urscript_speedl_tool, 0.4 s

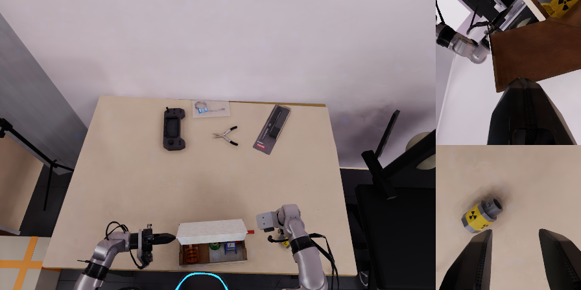R 238 990 217, 3 100 -1, -8 2 100, 35. L -134 921 163, 97 20 12, -22 68 69, 0. Camera 1098, 1 87 48, 100 -2 0

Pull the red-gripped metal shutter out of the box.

speedl(in_tool([0.000, 0.000, 0.000, 0.00, 0.00, 0.00]), a=5) # right
rq_move(150) # right
speedl(in_tool([-0.054, 0.004, 0.027, -0.26, 0.42, -0.39]), a=5) # left
rq_move(255) # left
